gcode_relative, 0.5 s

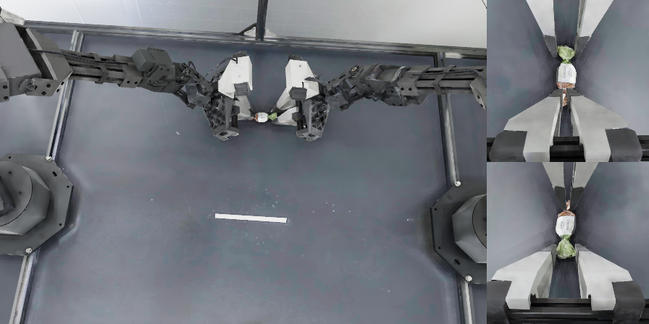R 232 -45 19, -6 70 -71, 100 8 -1, 19. L 229 17 20, 1 -70 -72, -100 -8 6, 4. Camera -160 16 858, 32 1 -95, 6 -100 1

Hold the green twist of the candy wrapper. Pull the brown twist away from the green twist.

T1 G91 G1 X0.3 Y-6.1 Z1.7 A-0.4 B1.8 C0.0 S0.0
T2 G91 G1 X-0.1 Y6.4 Z0.9 A-0.5 B6.0 C0.2 S0.0
